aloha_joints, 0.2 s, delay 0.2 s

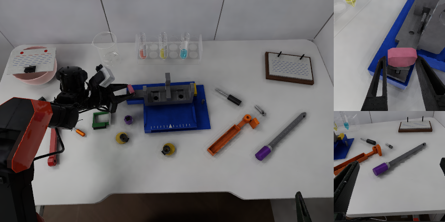R joints 1 2 -1 -1 -1 5, 129 -330 146, 100 -1 -5, -1 -100 -4, 94. L joints -8 129 -63 -37 -50 24, 464 137 64, 43 -84 -34, -89 -46 1, 31. Camera 68 17 696, 46 -1 -89, -1 -100 0
[-0.134, 2.247, -1.098, -0.642, -0.868, 0.411, 0.33, 0.010, 0.031, -0.011, -0.010, -0.021, 0.092, 0.99]

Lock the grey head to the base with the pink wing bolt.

[-0.087, 2.342, -1.429, -0.138, -1.096, 0.722, 0.22, 0.010, 0.031, -0.011, -0.010, -0.021, 0.092, 0.99]
